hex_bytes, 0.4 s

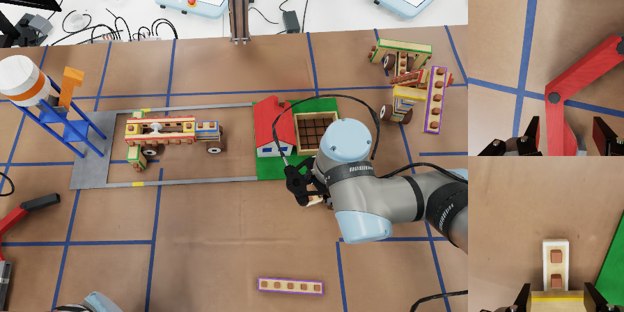R 186 761 235, 8 100 3, -32 0 95, 51. L -678 745 138, -5 98 -21, 98 9 19, 54. Camera 828, -5 91 41, 100 5 0

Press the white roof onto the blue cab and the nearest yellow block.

8008008008008008006A77EB7D781B7F57E27CF639
